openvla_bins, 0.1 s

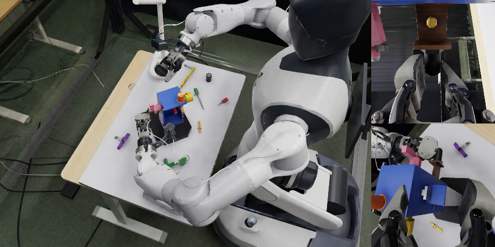R -89 -179 1250, -58 81 10, -48 -44 76, 69. L -171 -27 1291, -15 -84 53, 0 53 85, 20. Camera 1244, 0 -54 -84

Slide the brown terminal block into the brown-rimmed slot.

128 128 128 128 128 128 142 131 127 129 128 128 128 30
